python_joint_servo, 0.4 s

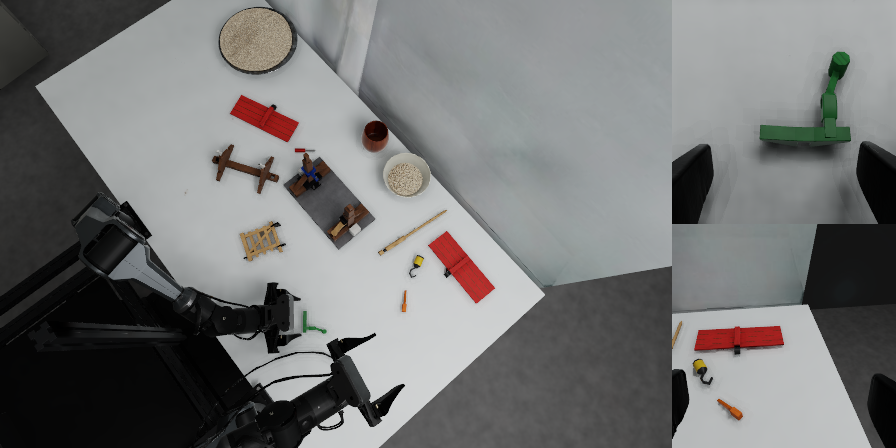R joints -16 51 -30 33 7 -37, 299 -369 268, 91 -17 -38, -18 -98 1, 99. L joints -77 128 -82 58 32 -85, 211 -173 31, 52 -38 -77, -60 -80 -1, 80. Camera 259 -277 1132, 16 20 -97, 77 -64 0
right.servo_j([-0.284, 0.897, -0.529, 0.571, 0.125, -0.642])
right.gripper.move(0.099)
left.servo_j([-1.344, 2.237, -1.425, 1.015, 0.552, -1.489])
left.gripper.move(0.080)

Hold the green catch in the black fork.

right.servo_j([-0.286, 0.897, -0.529, 0.586, 0.126, -0.657])
right.gripper.move(0.100)
left.servo_j([-1.356, 2.233, -1.440, 1.014, 0.540, -1.470])
